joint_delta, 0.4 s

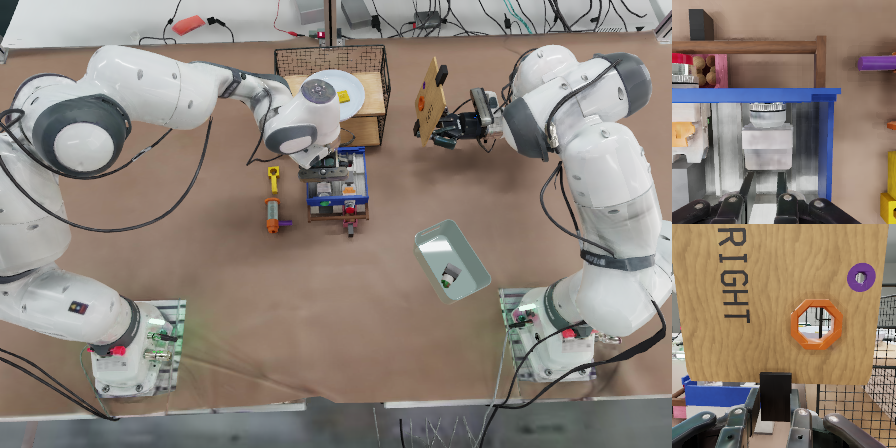R joints 39 48 -41 -120 107 65 -156, 500 -237 137, -3 100 0, 100 3 0, 26. L joints -17 34 -36 -109 28 136 110, 391 36 79, 0 -1 -100, -2 100 -1, 17. Camera -185 17 1055, 40 -1 -91, -4 -100 -1

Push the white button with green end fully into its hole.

R500500500500500500500474 L495501504501499500500499
